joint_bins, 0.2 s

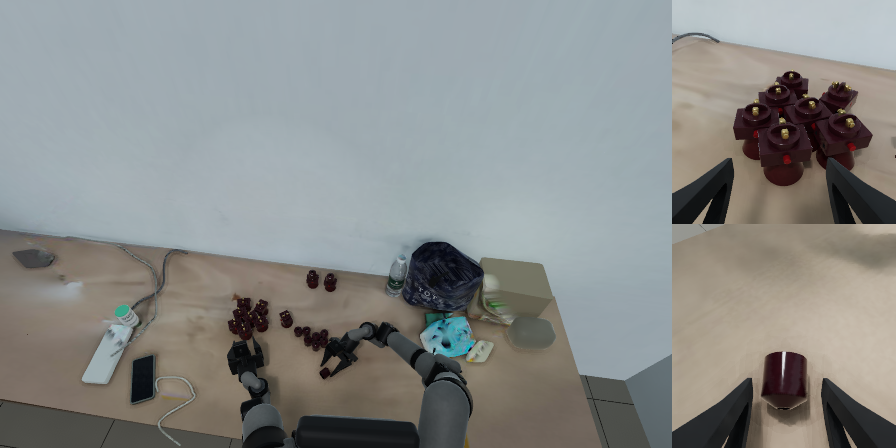R joints -28 16 -55 -61 0 -30 -81, 317 63 24, -61 59 -53, 70 72 0, 44. L joints 48 7 20 -133 10 7 -1, 373 348 77, 92 32 -20, 33 -94 0, 59. Camera -123 33 1240, 67 2 -74, 4 -100 1

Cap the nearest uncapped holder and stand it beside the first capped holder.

130 130 126 124 128 131 134 126 128 128 128 128 128 128 128 169
